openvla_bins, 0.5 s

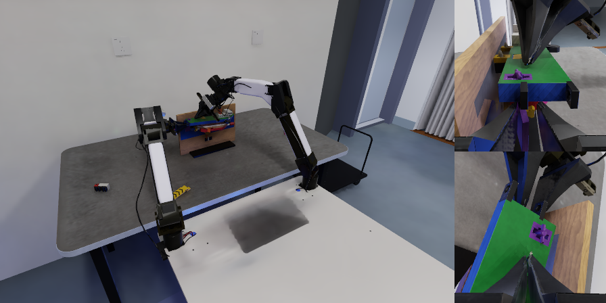R -147 -163 1207, -75 60 29, -58 -80 15, 0. L -201 -125 1198, 87 -16 47, 49 45 -75, 15. Camera 666, 0 -87 -49

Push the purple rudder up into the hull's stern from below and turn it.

128 128 128 128 128 128 0 128 128 128 128 127 127 46
